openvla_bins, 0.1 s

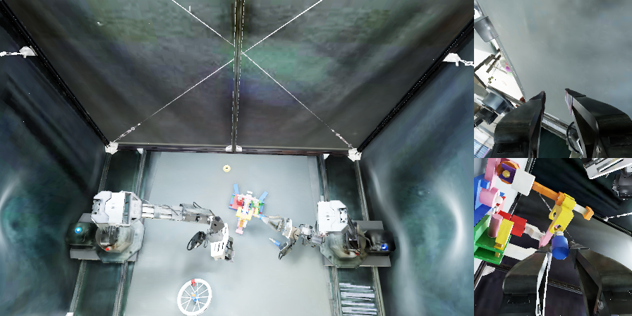R 109 243 1160, -95 -28 8, -10 3 -100, 17. L -21 383 1104, 33 82 48, 9 -53 84, 22. Camera 1269, 3 -43 -90

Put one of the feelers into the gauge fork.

126 127 128 128 128 128 0 128 128 128 128 128 128 94
